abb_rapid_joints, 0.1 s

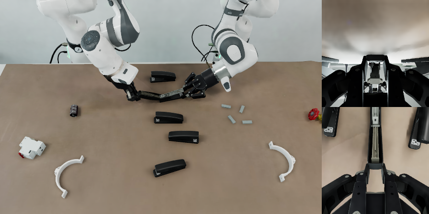R joints 11 -2 19 -142 36 143 -99, 390 -105 61, -9 36 -93, 98 22 -1, 26. L joints -23 0 -8 -158 -116 134 -23, 346 96 16, 19 -82 -53, 97 23 0, 29. Camera 1038 -34 891, -58 3 -81, 3 100 2
T_ROB_R: MoveAbsJ [11.4,-1.7,19.5,-142.1,36.2,143.4,-99.2], vmax, fine, tool0;
T_ROB_R: g_MoveTo 26.4;
T_ROB_L: MoveAbsJ [-23.1,0.1,-7.8,-157.7,-115.9,133.7,-22.7], vmax, fine, tool0;
T_ROB_L: g_MoveTo 29.1;

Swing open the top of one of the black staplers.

T_ROB_R: MoveAbsJ [11.1,0.6,18.9,-141.3,39.0,144.2,-104.1], vmax, fine, tool0;
T_ROB_R: g_MoveTo 0.4;
T_ROB_L: MoveAbsJ [-23.0,0.3,-7.6,-157.4,-115.9,133.9,-23.4], vmax, fine, tool0;
T_ROB_L: g_MoveTo 0.0;
